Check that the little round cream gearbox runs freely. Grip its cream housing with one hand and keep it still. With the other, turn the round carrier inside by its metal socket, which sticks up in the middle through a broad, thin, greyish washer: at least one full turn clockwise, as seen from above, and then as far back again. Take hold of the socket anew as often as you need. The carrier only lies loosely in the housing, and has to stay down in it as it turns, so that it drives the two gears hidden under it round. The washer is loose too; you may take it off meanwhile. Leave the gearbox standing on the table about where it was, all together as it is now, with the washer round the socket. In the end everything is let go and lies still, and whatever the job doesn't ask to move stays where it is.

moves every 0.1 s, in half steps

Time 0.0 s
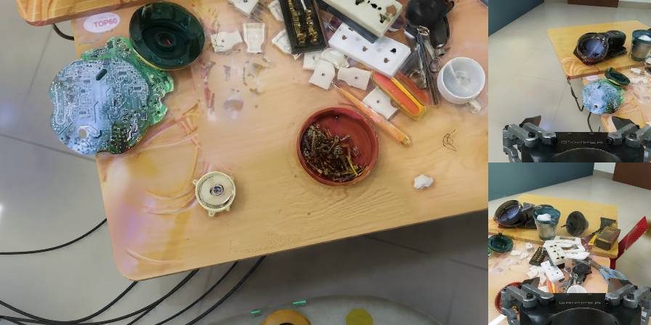C577 R578703312462556573588499547104e602666167 L418709273504561579600500495104e459668137

R472512499500494500476 L500512522492492497460
R444522499500488500476 L500524542487484493460
R430526499500486502483e539486512 L509514549491488493460e307410481
R432526499500486502495e547484517 L514532525482492494460e316406496
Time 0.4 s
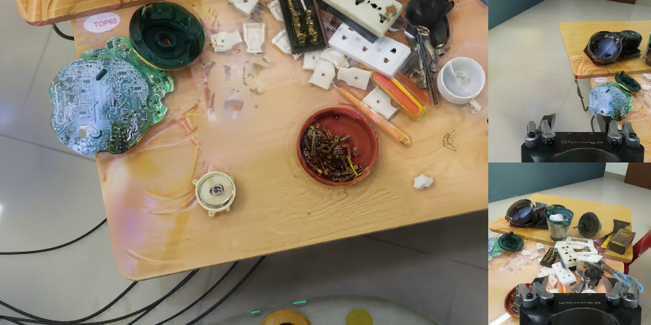C577 R567707313456556570584499554080e605666169 L417711281499566575600495506057e438662137

R433534491498484502500 L518536524482492494460e350438530
R435534492500486502500 L517530530484490494472
R436534494502486502500 L519528532484488494487
R434534494500484502500e526508527 L518526538484486494500e400498583
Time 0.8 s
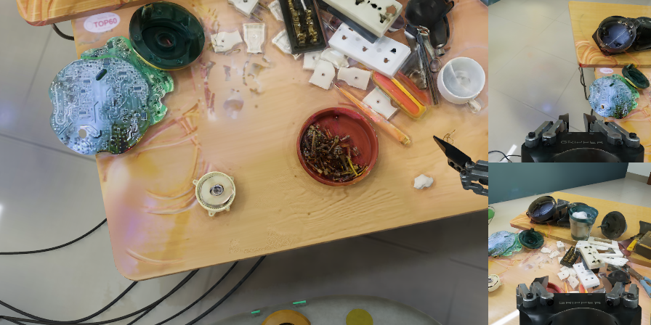C577 R553714311448555565578500563080e609667173 L420718287495575566598491517023e414656148

R436534494500486500500e527510531 L524530541483484492500e414516594
R436534492500486500500 L528530541483484492500
R435536488500484502500 L536530542483482492500
R439536490500484502500 L542530544483480492500e481570611
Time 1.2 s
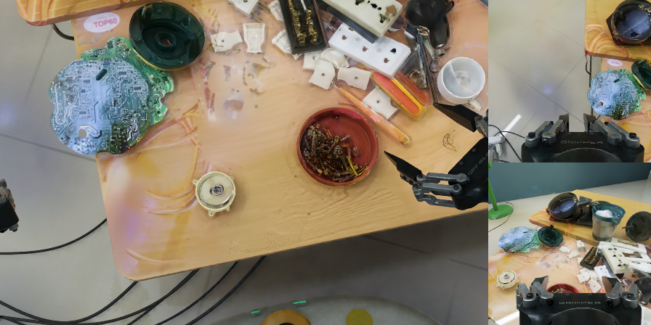C577 R540721309441555559571500571080e613669178 L426725294491584553594489533022e404666168

R443538488500486500500 L552530541483480490500e495570614
R443538488500486500500 L557532538483480490500
R463524492500490502500 L540520526489488493500
R466524495500490502500 L542518520489488493500e501526572
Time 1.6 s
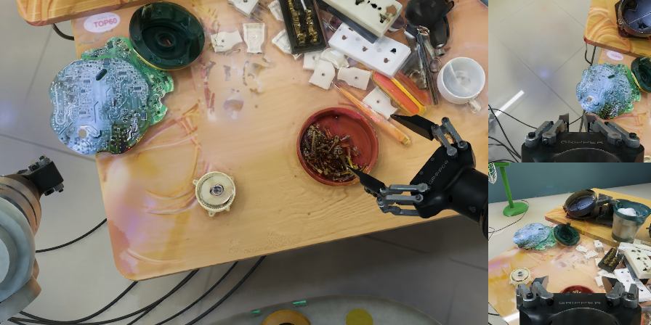C577 R531726307436554554565500576080e614673183 L434730299491590543589488544022e406678185

R457530490500488500500 L551526517485482492500e508530587
R463526490500490500500 L549522517488488495500
R461528488500490500500 L547520513488488495500
R451538485500486500500 L551524509487486493500e429438610
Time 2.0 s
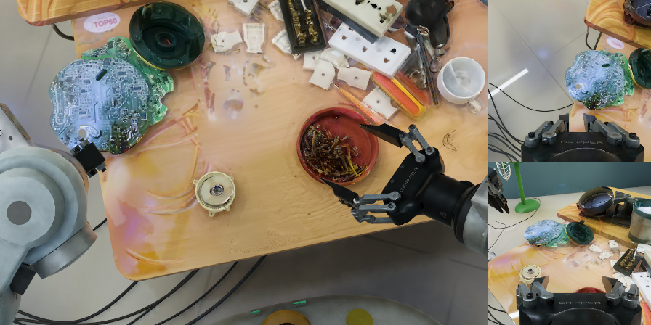C577 R522733304431554549558500582080e614677187 L447736301492595531581488557022e404680203

R445542483500484502500 L549522511486486497500
R449542483500484502500 L556524507484486496500
R467530489500490500500 L540516504490492499500e479458588
R473526491500492500500 L538512506490492499500e490464579
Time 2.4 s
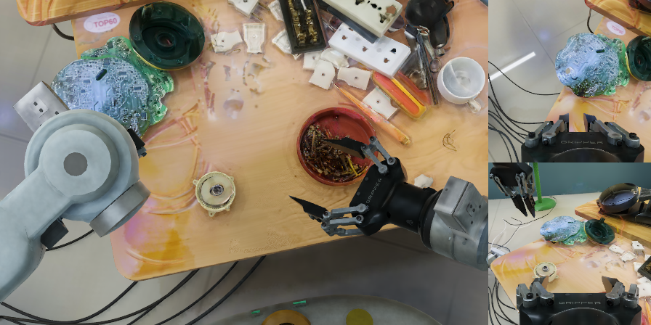C577 R513740301427553542550500587080e613681193 L457740302493598521575491566022e397670225

R467528489500490500500 L554518499486488495500
R465532487500488500500 L558518504488486497500
R463530484500488502500 L561520496486486497500e518480580
R465532485500490502500 L560518498488488495500
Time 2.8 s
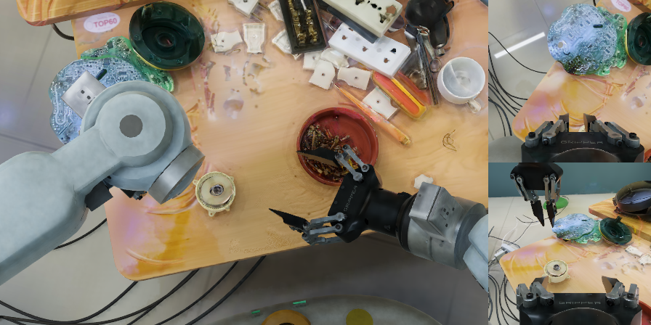C577 R506746299423553536543500590080e611684197 L470744301496599511567495574022e400666240

R467530487500490500500 L554516499490488495500
R481520492500494500500 L533514495492492497500e514484544
R484514494500496500500 L524510498494496499500e510480539
R483516490500494500500 L526508501494494499500
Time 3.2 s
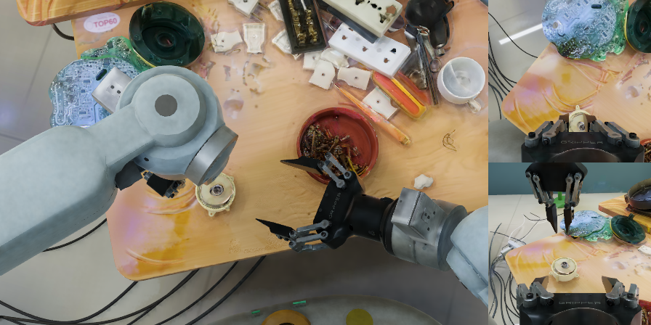C577 R502750296422553532538500592080e610686199 L478746300498600505563497578022e403664248

R483514492500494500500 L530506497494494497500
R488514495 L522506496496494500500e509484529
R488510495500496502500 L518506498496496500500e505474533
R490508495 L512504503
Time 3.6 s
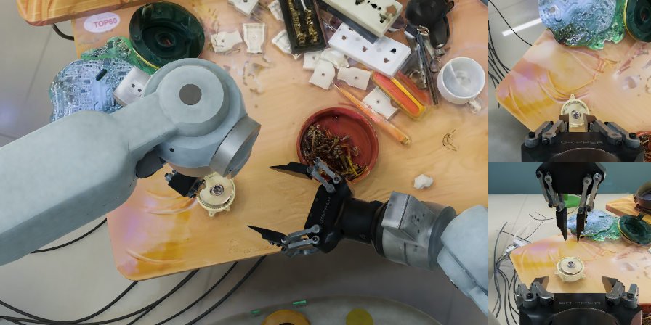C577 R499752295420552530535500594080e609687201 L483747300499600502560499580022e406663254

R494508499 L508504501498498500500
R492506497500498500500 L510504497e502482520
R492504497 L510504497498496500500e502478522
R492504497 L508502503
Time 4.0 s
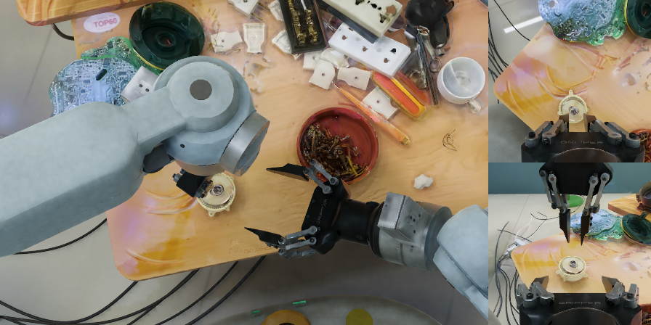C577 R498753294420552529534501594080e609687202 L486748299500600501559500581022e407660257

R492504497500498500500 L508502501498498500500
R496502500 L504502498
hold
Le498492504
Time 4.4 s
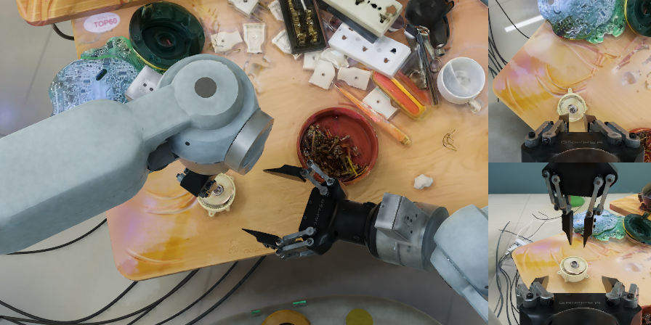C577 R498754294420552529534501594080e608688202 L486748299500600500558500581022e408660258

Le498492504
hold
hold
hold
R481510506 L500510498
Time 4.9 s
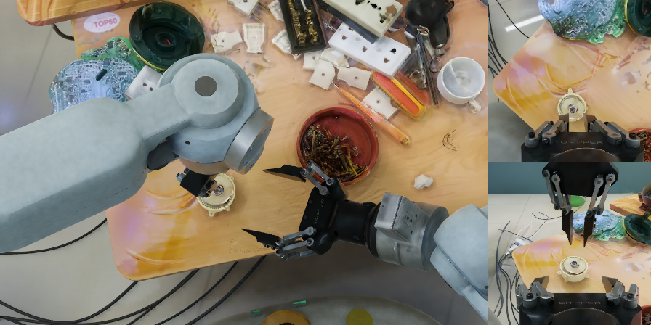C577 R497754294420553528534500594080e608688202 L486748299500600500558500582022e408660258

R465518511 L500520496
R458522514 L499524494
R467522513 L501522494
R475518510 L500516496
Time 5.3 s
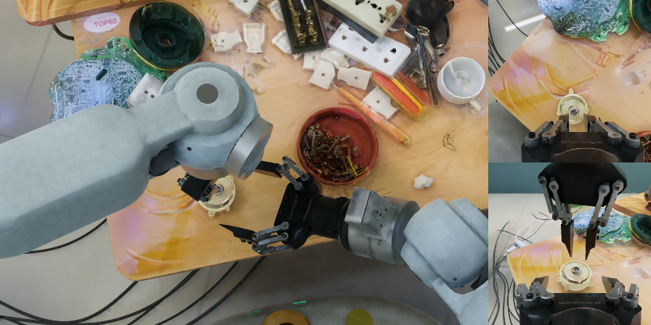C577 R490758297420552528533500594080e602692206 L486752299500600500558500582022e408661258

R479514508500500500492 L500514496
R483512508500500500492 L500512498
R485510509500500500494 L500510496
R487508507 L500508498
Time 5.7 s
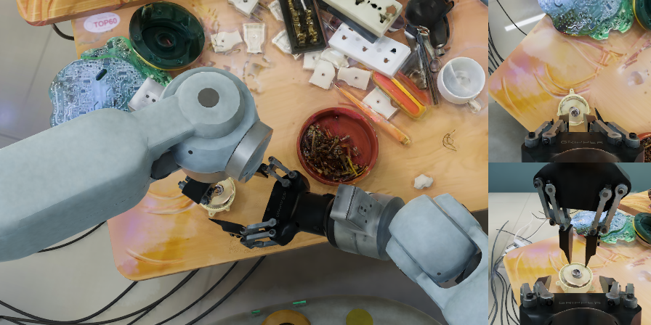C577 R486760298420552528533500594072e600694208 L486754298500600500558500582022e408662257

R489506505e503502514 L500506498e498492504
R492506503500502500493e507502515 L500506498e497492506
R492508503500500500493 L500506500
R492508503500500500495 L500506498
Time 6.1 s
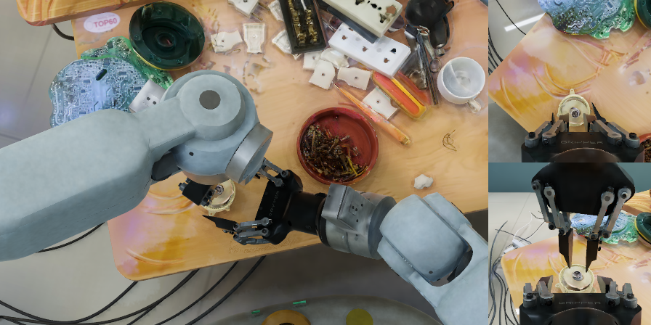C577 R484762299420552528533500594066e600695210 L486756298500600500558500582022e408661258

R493504505 L500504498
R496502502500500500473
R498500502500500500474
R500500500500502500482
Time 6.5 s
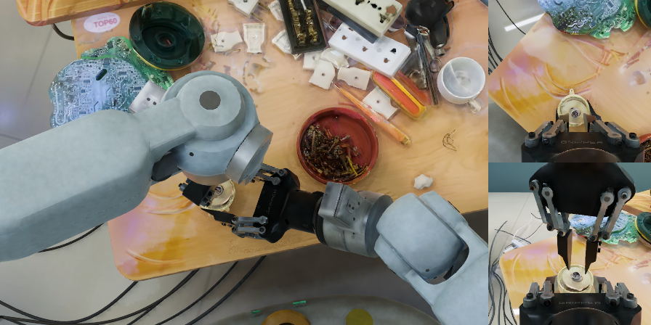C577 R484762299420552528533500594052e599695211 L486756298500600500558500582022e408661258

R500500500500502500488
R500500500498500500488
R500500500500500500488
hold
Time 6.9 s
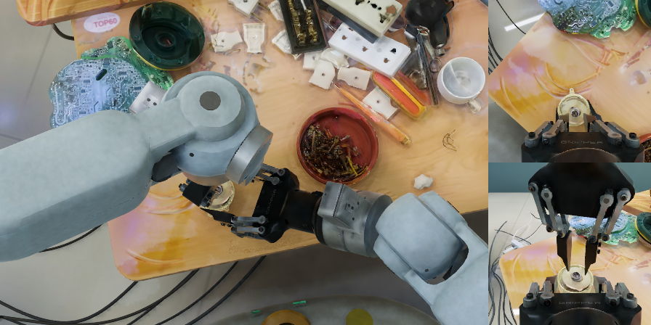C577 R483762299420552528533500594052e599695211 L486756298500600500558500582022e408661258

hold
hold
hold
L500506500
L498510500
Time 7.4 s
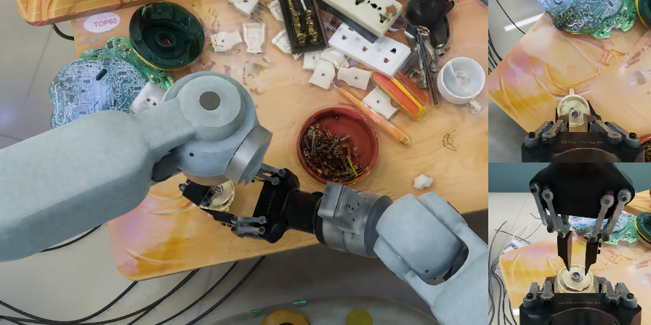C577 R484762299420552528533500594052e599695210 L486757298500600500558500582022e408662258

L498510498
L500508498
L500508500
L500508500
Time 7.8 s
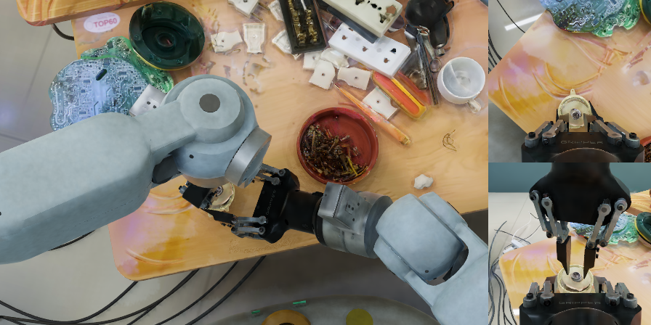C577 R484762299420552529534500594052e599695210 L486758298500600500558500582022e409662257

L500506500
L502504500
L502504500
L500504500
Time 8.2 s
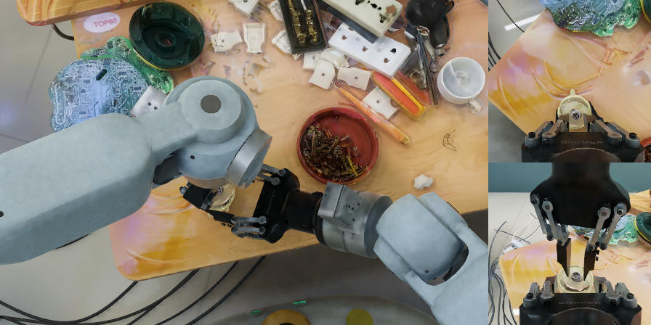C577 R484762299420552529534500594052e599695210 L486759298500600500558500582022e409663257

L500506500
L500506500
L500500500
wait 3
L500500500500500500478
L500500500500500500478
L500502500500500500487
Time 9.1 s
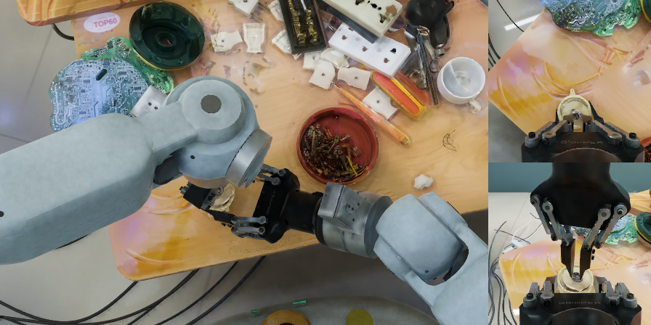C577 R484762299420552529534500594052e599695210 L486759298500600500558500582012e409662258

L500502500500500500489
L500500500500500500489
L500500500500500500489
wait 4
L498500500500532500490
L498500500500562500490
L498502500500572500490
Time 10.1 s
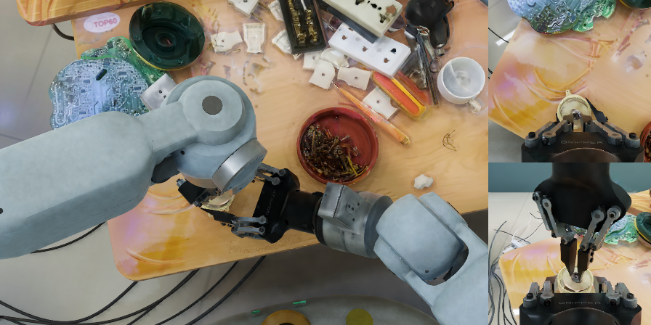C577 R484762299420552529534500594052e599695210 L487759298500600499579500561012e409660259

L496502502500572500490
L496502500500572500490
L496502502502572500490
L494502501502574502490
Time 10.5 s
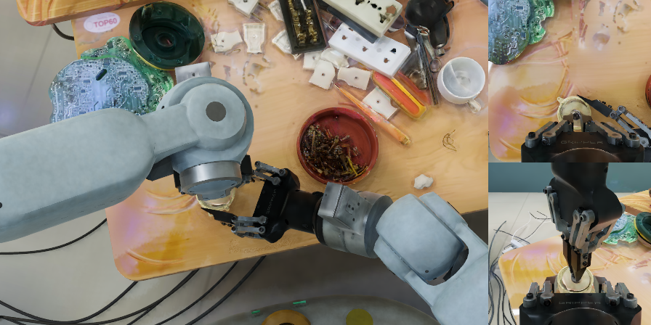C577 R484762299420552529534500594052e599695210 L487759298501600500600499510012e408654263

L494502501500574502490
L494502501500568502490
L494500501500562500490
L494500501500546500490
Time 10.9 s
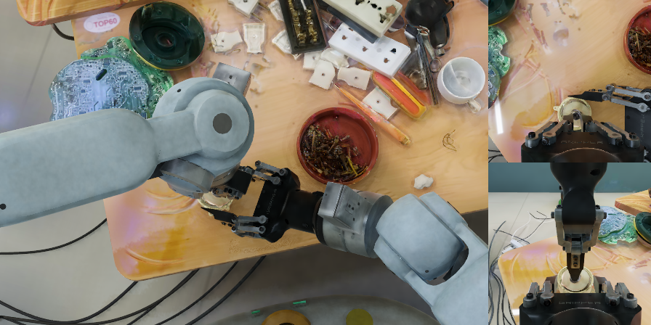C577 R484762299420552529534500594052e599695210 L487759297501600499592499461012e409648268

L494502503502530502490e513448535
L496502504502524502490e522432546
L494500503502524502490
L494500503502526502490
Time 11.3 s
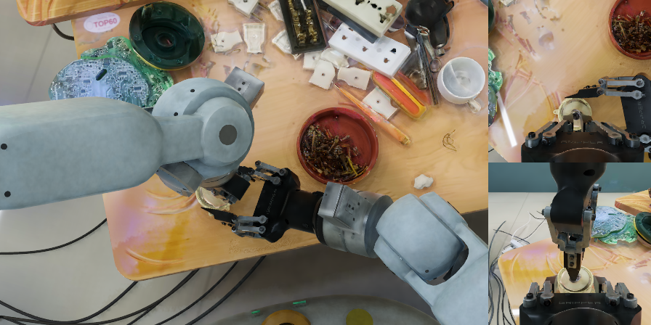C577 R484762299420552529534500594052e599695210 L486759297500600500583499444012e412637274

L496502504500528502490e534432541
L496502504500532502490e542428544
L494500503502534502490
L496500504502544500490
